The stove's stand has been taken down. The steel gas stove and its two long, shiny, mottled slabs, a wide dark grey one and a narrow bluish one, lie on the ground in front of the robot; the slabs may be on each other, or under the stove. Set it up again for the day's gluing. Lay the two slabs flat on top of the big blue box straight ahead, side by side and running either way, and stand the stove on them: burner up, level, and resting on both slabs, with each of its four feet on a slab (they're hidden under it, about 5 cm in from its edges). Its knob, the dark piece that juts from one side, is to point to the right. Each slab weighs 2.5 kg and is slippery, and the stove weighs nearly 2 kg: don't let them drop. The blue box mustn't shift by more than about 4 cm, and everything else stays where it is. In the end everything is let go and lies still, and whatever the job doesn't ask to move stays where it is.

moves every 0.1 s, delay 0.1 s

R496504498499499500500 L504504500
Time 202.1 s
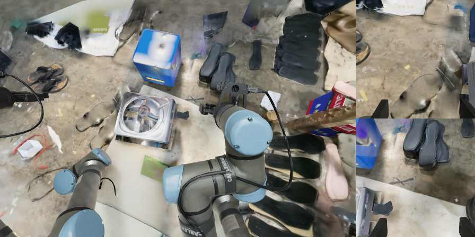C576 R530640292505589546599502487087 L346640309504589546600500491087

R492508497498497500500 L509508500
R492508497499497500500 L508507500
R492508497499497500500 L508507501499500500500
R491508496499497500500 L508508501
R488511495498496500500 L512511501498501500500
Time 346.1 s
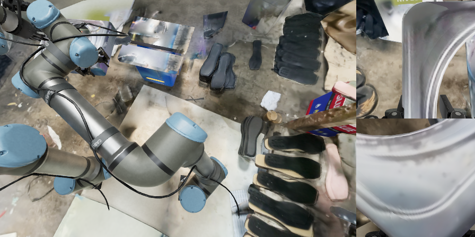C576 R400657344495600507579500561073 L334654384503596529599500488044

R503496502 L507497501
R503496502 L507497501
R502496501 L507498501
R502496502 L506497501
R501496501 L505498501
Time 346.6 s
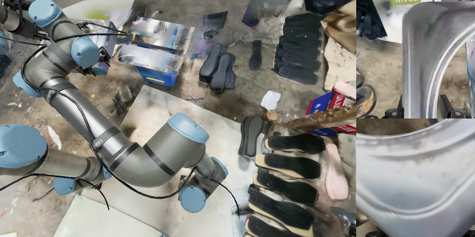C576 R401657345495600507580500561073 L335654384503596529599500488044

R501496501 L505498501500501499490
R501496501 L506498501
R502496502 L506497501
R502497502 L506497501
R502497502 L507498501
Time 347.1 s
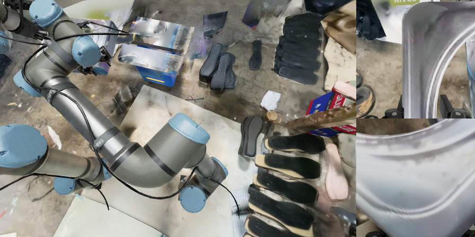C576 R402656345495600507579500561073 L336654384504596529599500488045

R501497501 L506498501
R501497501 L506497501
R501497501 L506497501
R501497501 L506497501
R500497501 L505498500
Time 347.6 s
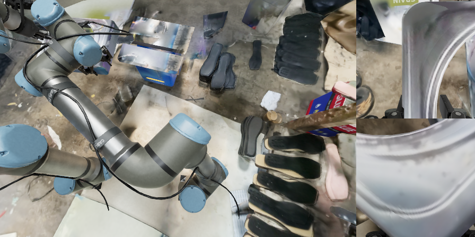C576 R403656345495600507580500561073 L337654385504596529599500488045

R500497501 L504498500
R499497501 L503498500
R499497501 L503498500
R499497501 L503498500
R499497501 L503498500
R499497501 L503498500
R499497501 L503498500
R499497501 L503498500
R499497501 L503498500
R499497501 L503498500
R499497501 L503498500
R499497501 L503498500
R500497501 L505498500
R501497501 L506498501
R504496502 L508497501
R505496502 L510497502
R507495503 L512496502
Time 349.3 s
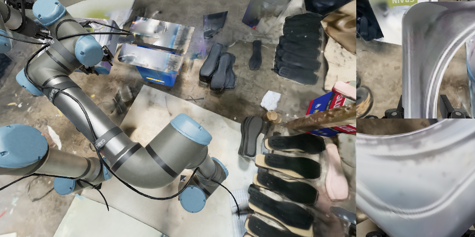C576 R405656345495600507580500561073 L339654385504596529599500488045

R508495503 L513497502
R510495503 L515496503
R512495503 L517497503
R513495503 L518497503500502500490
R512495503 L517497503
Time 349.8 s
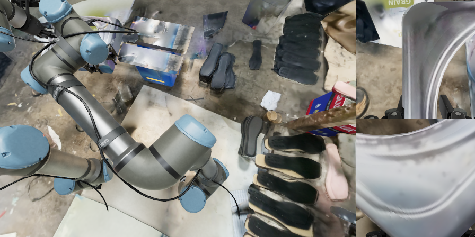C576 R410655346495600507580500561072 L344653386504596529599500487045

R513495503 L518497503
R513495504 L518497503
R513495504 L517498503
R512496504 L517498503
R512496504 L517498503
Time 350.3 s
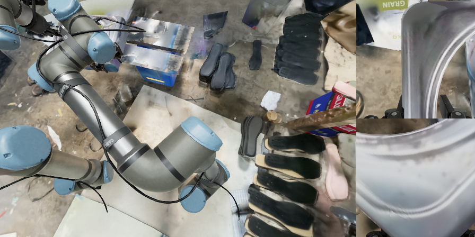C576 R417655348495600506580500561072 L351652388504596529599500486045

R513496504 L517498504
R513496504 L517498504
R513496504501501501490 L517498503
R512496504 L517498503
R512496504 L517498503
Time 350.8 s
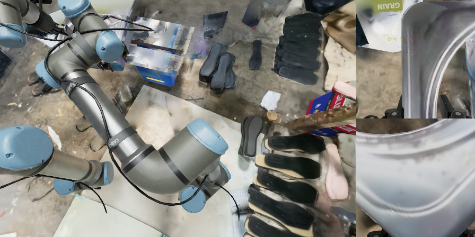C576 R423655349495600507580500560070 L357652389504596529599500487045

R513497504 L518498503
R513497504 L518498503
R513497504 L518499503
R512497504 L518499503
R512497504 L517499503
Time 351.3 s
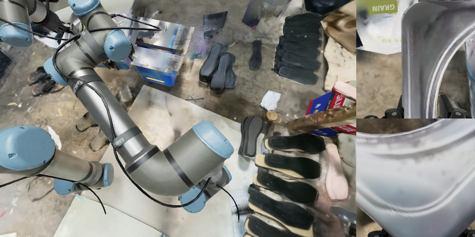C576 R430655350495600507580500560070 L364653391504596529599500486045

R512496504 L517498504
R512496504 L518498504
R513496503 L518498503
R513497503 L518499503
R512497503 L517499503
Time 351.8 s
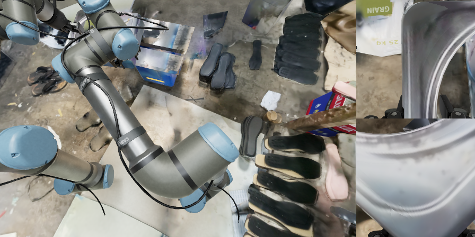C576 R436655351495600507580500560069 L370653392504596529599500486045

R512497504 L517499503
R512497504 L517498503
R513497504 L518498503
R512496504 L518499503501502500490
R512497503 L517499503
